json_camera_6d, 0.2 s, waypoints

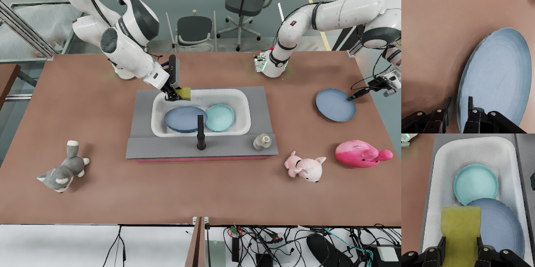R -100 -189 735, 46 21 87, 5 97 -26, 43. L 995 -229 1038, -61 51 61, -69 5 -73, 26. Camera 937, -2 -34 -94
{"right": {"position": [-0.100, -0.189, 0.735], "rotation": [0.889, -0.158, -0.430, 0.048, 0.965, -0.256], "gripper": 0.043}, "left": {"position": [0.995, -0.229, 1.038], "rotation": [0.402, 0.858, -0.321, -0.686, 0.050, -0.726], "gripper": 0.026}}

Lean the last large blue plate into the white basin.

{"right": {"position": [-0.099, -0.189, 0.735], "rotation": [0.889, -0.158, -0.429, 0.048, 0.965, -0.257], "gripper": 0.005}, "left": {"position": [0.983, -0.231, 1.043], "rotation": [0.386, 0.871, -0.305, -0.686, 0.050, -0.726], "gripper": 0.000}}
